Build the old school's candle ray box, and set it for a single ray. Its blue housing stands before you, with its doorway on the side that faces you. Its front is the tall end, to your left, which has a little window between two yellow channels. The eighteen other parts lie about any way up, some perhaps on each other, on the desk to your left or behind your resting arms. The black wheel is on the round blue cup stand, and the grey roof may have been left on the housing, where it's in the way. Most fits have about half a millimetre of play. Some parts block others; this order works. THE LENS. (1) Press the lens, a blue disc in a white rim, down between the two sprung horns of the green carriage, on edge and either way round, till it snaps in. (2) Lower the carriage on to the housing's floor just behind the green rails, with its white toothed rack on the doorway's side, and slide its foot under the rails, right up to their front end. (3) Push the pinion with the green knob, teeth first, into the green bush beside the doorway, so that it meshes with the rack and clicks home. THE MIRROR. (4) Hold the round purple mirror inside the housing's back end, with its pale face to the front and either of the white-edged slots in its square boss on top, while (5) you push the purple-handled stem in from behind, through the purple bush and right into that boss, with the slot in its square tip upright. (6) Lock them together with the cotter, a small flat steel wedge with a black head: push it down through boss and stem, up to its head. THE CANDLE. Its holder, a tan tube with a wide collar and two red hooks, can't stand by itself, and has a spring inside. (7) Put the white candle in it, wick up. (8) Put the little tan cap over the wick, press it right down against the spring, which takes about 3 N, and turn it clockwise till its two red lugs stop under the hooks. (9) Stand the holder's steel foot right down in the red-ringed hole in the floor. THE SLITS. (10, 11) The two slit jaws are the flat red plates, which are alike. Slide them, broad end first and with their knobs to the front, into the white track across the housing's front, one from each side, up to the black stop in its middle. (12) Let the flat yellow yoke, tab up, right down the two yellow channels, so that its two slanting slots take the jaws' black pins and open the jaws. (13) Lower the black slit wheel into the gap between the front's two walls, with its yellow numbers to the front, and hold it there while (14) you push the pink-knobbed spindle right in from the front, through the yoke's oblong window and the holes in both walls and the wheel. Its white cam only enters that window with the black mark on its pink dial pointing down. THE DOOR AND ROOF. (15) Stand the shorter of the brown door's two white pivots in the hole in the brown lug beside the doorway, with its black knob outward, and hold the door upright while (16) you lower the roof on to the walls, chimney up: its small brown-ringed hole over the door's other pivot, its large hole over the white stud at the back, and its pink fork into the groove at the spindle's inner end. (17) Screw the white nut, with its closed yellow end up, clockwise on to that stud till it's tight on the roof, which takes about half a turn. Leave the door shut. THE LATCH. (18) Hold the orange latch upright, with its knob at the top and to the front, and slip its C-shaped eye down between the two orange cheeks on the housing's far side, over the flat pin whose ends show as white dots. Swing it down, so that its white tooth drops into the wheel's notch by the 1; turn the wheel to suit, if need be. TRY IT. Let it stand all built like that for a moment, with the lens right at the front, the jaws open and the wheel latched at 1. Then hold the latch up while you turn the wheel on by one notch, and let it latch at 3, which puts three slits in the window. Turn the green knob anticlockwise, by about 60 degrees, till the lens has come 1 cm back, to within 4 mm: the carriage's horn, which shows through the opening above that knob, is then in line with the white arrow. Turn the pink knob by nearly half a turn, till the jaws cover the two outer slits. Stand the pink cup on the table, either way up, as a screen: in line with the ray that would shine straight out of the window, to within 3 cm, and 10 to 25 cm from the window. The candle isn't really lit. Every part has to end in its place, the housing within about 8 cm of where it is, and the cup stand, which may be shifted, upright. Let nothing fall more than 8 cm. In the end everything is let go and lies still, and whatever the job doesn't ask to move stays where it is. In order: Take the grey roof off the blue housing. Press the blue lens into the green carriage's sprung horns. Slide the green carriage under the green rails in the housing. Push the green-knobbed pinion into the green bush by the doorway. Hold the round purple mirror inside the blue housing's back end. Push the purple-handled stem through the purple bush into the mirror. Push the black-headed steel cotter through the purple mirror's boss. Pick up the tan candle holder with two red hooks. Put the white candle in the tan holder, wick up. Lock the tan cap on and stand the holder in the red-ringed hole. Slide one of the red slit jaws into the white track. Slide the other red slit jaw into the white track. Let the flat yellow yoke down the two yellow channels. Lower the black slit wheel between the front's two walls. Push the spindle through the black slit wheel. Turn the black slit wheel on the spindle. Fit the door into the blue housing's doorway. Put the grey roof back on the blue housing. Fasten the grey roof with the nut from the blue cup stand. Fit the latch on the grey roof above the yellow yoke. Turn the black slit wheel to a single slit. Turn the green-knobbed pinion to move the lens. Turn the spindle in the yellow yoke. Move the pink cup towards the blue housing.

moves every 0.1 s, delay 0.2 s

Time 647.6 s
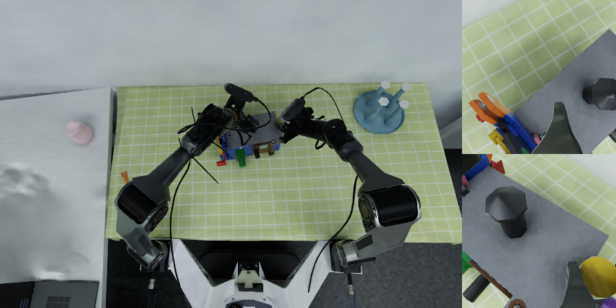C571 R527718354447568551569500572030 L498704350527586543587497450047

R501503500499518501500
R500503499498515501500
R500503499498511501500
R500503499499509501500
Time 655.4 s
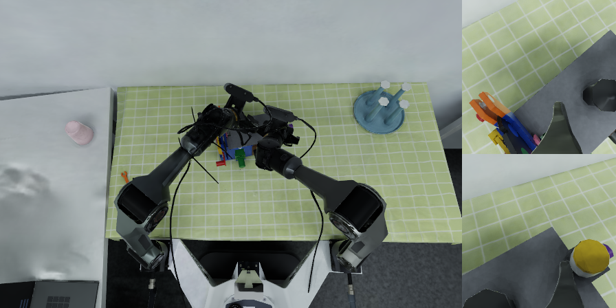C571 R528716349524570567594501465041 L498704350527586543587497450047

R498495498
R498496498
R498497499
R499498500
hold
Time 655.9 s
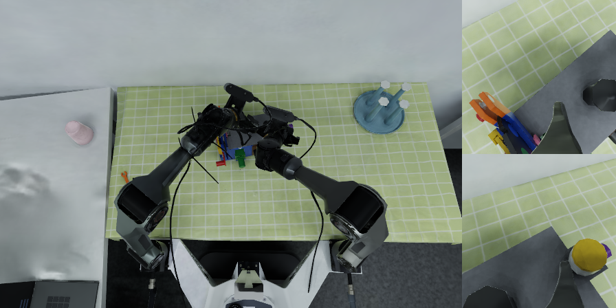C571 R527715349524570568594501466041 L498704350527586543587497450047

hold
L486499495498499502500
L471497490495498503500
L474498491496498503500
L471499489495498503500
L467499486494498503500
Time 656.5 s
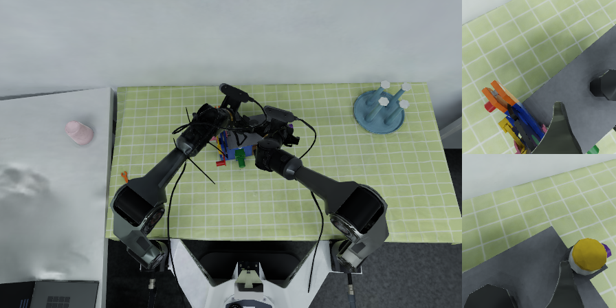C571 R527715349524570568594501466041 L493703348525587542587498452047

L469500485493498503500
L465500484493498503500
L464501482493498503500
L461502479493498503500
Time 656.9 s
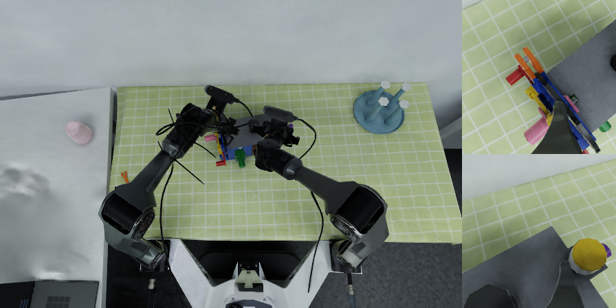C571 R527715349524570568594501466041 L483702345521590537589498454047

L460503478493497503500
L461504478493498503500
L461505478492498504500
L461507478493498504495
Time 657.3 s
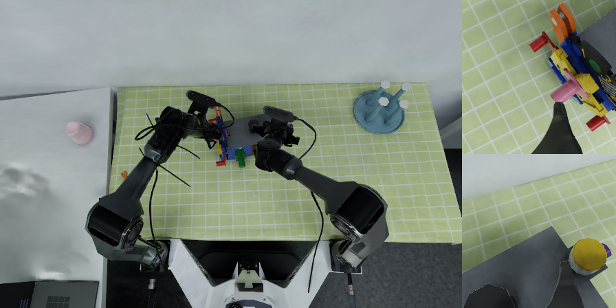C571 R527715349524570568594501466041 L469701339517593532591498458047

L461509478493498504495
L461510479493498504500
L461512481494499504500
L461514482494499504500
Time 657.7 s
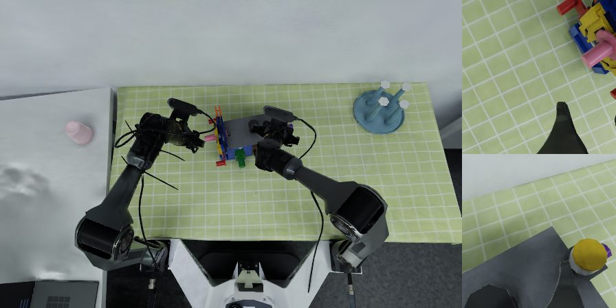C571 R527715349524570568594501466041 L456703333512596526592499461042

L462515483495499504500
L462517484495499504500
L463519485495499504500
L463520487495499504500
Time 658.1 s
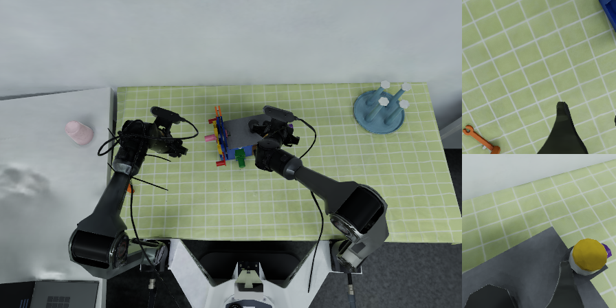C571 R527715349524570568594501466041 L442706327507597521593501463042

L476514493497500503500
L476514493497500502500
L472516492497499502500
L465520489496498503500
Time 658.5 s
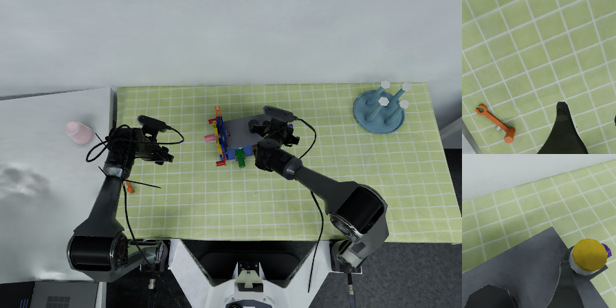C571 R527715349524570568594501466041 L431712323503599515594502465042

L476515493498499502500
L477516491497500502500
L473519488497499502500
L467522484495499502500
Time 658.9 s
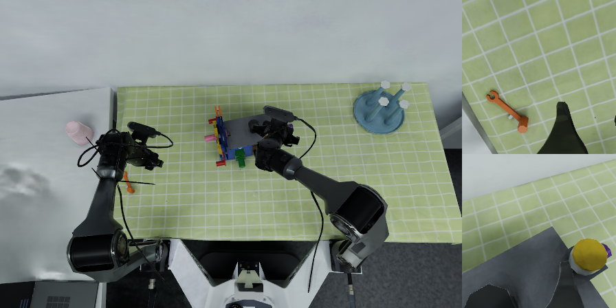C571 R527715349524570568594501466041 L422717319501599512594503467042

L477517489497500502500
L477517488496500501500
L475521485495499501500
L472523481495499501500
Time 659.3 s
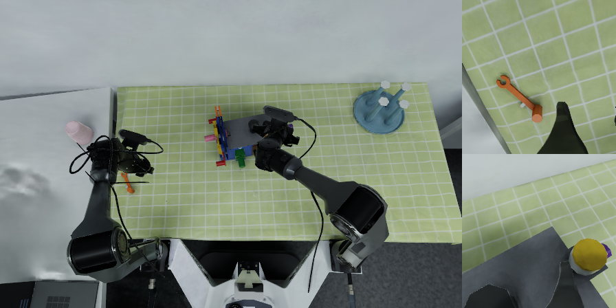C571 R527715349524570568594501466041 L413722315499600508595503469042

L479519485496500500500
L483517487496500500500
L485516488496500500500
L487515487496500500500
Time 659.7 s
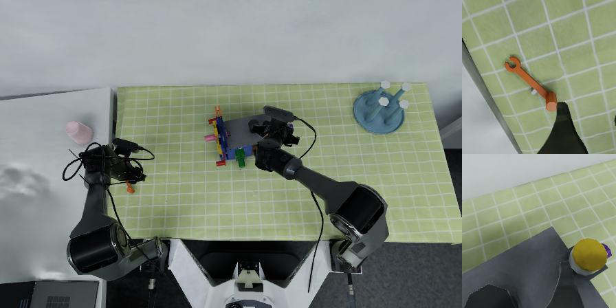C571 R527715349524570568594501466041 L405727310499600504596502471042

L488514488497500500500
L490512490
L492510492497500500500
L493509493
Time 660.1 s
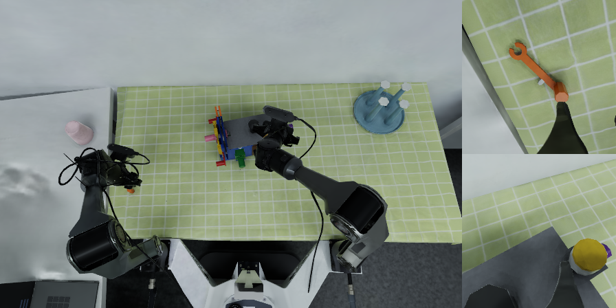C571 R527715349524570568594501466041 L401730306499600502596501472042

L493509493
L494510493
L494510493497501499500
L496508495
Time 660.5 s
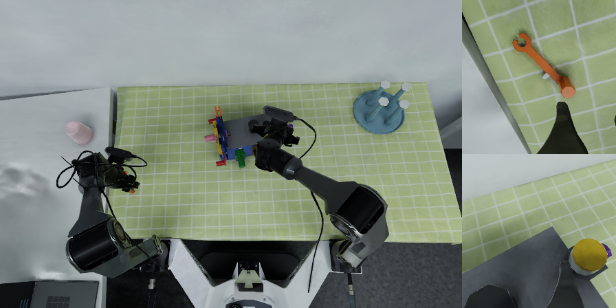C571 R527715349524570568594501466041 L399732304499600501596501472042

L497506497
L499505498
L499504498
L499504498
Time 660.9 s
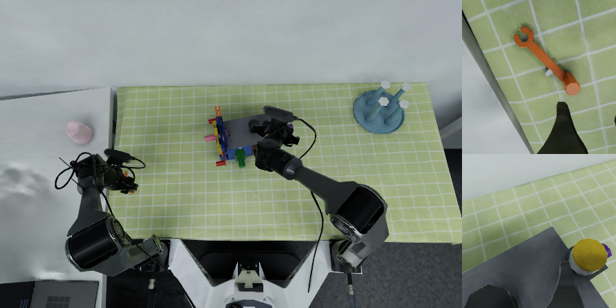C571 R527715349524570568594501466041 L398733303500600500596500472042

L499504498
L499503499
L500502499
hold
hold
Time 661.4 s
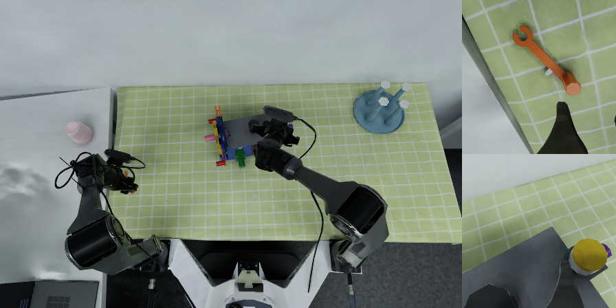C571 R527715349524570568594501466041 L398734303500600499596499472042

hold
L498511501
L496520501
L497517501
L497516502
L497515502501500501500
